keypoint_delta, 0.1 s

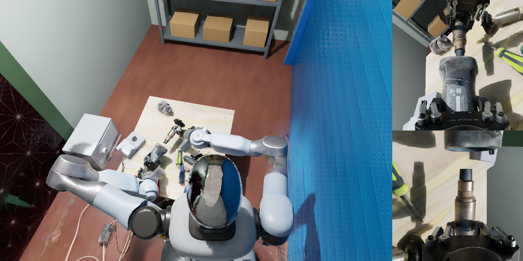R -159 1163 771, -51 61 60, -59 -76 27, 35. L -265 1178 604, -8 51 86, 67 66 -33, 63. Camera 1275, -2 83 55, 100 2 0

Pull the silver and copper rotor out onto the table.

R497497500477471509519524490 L500500500473474513527527486
